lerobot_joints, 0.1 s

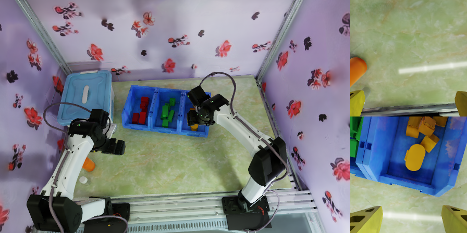R joints 30 98 90 -62 7 27, 346 -126 181, 34 6 -94, 6 -100 -4, 57. L joints -7 75 68 -75 -1 1, 234 275 165, 13 0 -99, -14 -99 -2, 87. Camera -105 -3 953, 53 -2 -85, -6 -100 -2
{"right_j1.pos": 30.1, "right_j2.pos": 98.4, "right_j3.pos": 90.2, "right_j4.pos": -62.4, "right_j5.pos": 7.1, "right_j6.pos": 26.6, "right_grip.pos": 61, "left_j1.pos": -7.3, "left_j2.pos": 75.0, "left_j3.pos": 67.7, "left_j4.pos": -74.6, "left_j5.pos": -0.8, "left_j6.pos": 1.0, "left_grip.pos": 94}

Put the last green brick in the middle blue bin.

{"right_j1.pos": 22.6, "right_j2.pos": 83.5, "right_j3.pos": 76.8, "right_j4.pos": -70.6, "right_j5.pos": 2.5, "right_j6.pos": 14.5, "right_grip.pos": 82, "left_j1.pos": -7.3, "left_j2.pos": 75.0, "left_j3.pos": 67.7, "left_j4.pos": -74.6, "left_j5.pos": -0.8, "left_j6.pos": 1.0, "left_grip.pos": 94}
